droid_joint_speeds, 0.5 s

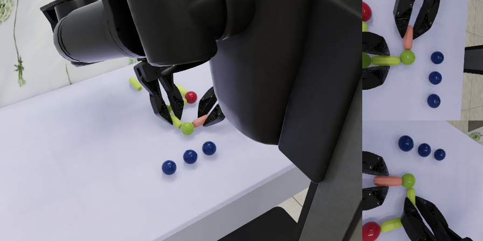R joints -19 -51 61 -117 -11 26 37, 254 -17 18, -3 69 -72, 100 4 0, 18. L joints -62 13 -95 -45 3 -53 -85, 298 46 21, -59 -5 -81, -8 100 -1, 17. Camera -402 466 823, 60 -38 -70, -53 -85 0

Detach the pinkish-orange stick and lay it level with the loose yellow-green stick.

[0.01, -0.04, -0.02, 0.01, -0.01, -0.05, 0.01, 0.92, 0.00, 0.00, 0.00, 0.01, 0.00, 0.00, 0.00, 0.92]
